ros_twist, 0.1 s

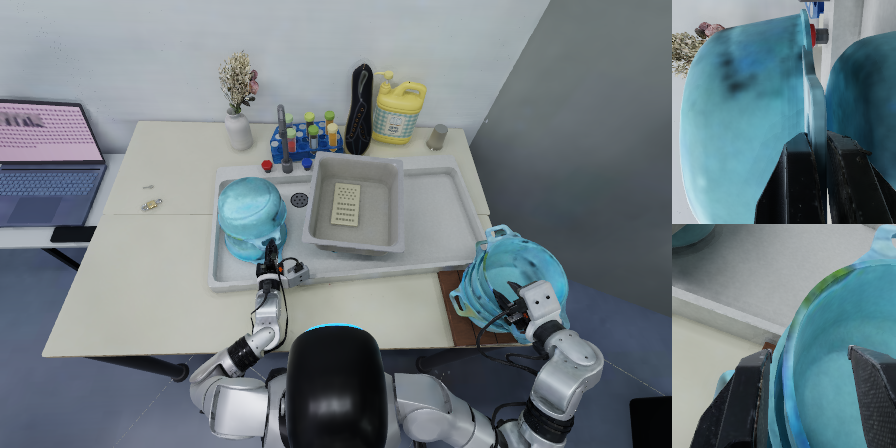R 187 -352 255, 85 19 -49, 34 -91 24, 27. L 364 130 124, 99 1 -10, -10 -1 -99, 5. Camera -21 27 868, 51 -7 -86, -4 -100 5

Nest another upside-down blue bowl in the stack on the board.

right_twist: {linear: {x: 0.000, y: 0.000, z: 0.000}, angular: {x: 0.00, y: 0.00, z: 0.00}}
right_gripper: {position: 0.028}
left_twist: {linear: {x: 0.000, y: 0.002, z: -0.004}, angular: {x: 0.02, y: 0.01, z: -0.02}}
left_gripper: {position: 0.000}
